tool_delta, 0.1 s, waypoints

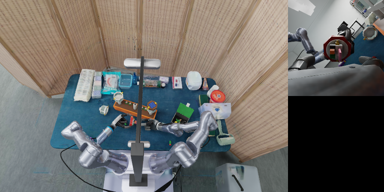R 3 1198 494, -98 -16 10, -6 77 64, 88, tips -17 78 138, -22 154 133, -28 82 85, -45 82 78, -63 85 72. L -70 1190 500, 99 -11 -8, 10 12 99, 73, tips -2 79 136, 12 145 149, 16 84 79, 34 89 74, 51 88 66. Camera 1331, 2 85 52, 100 -3 0

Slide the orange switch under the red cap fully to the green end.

R500500500500500500463t501507496i499493501m500500500l500500500 L500500499500500500454t500500500i500500500
